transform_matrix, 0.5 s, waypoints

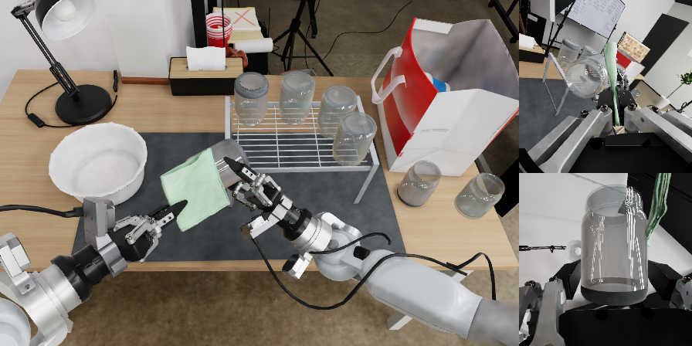R 576 40 292, 41 77 48, -38 -34 86, 75. L 473 98 329, 69 -71 -15, -54 -64 55, 6. Camera 153 14 857, 58 -6 -81, -5 -100 4
right matrix: -0.831 -0.376 0.410 0.576 0.535 -0.341 0.773 0.040 -0.150 0.862 0.485 0.292; gripper: 0.075
left matrix: 0.487 -0.536 0.689 0.473 0.302 -0.637 -0.709 0.098 0.820 0.553 -0.148 0.329; gripper: 0.006

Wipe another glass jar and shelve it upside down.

right matrix: -0.824 -0.503 0.261 0.567 0.499 -0.427 0.754 0.033 -0.268 0.751 0.603 0.284; gripper: 0.034
left matrix: 0.687 -0.203 0.697 0.477 0.592 -0.400 -0.700 0.102 0.421 0.894 -0.155 0.326; gripper: 0.000
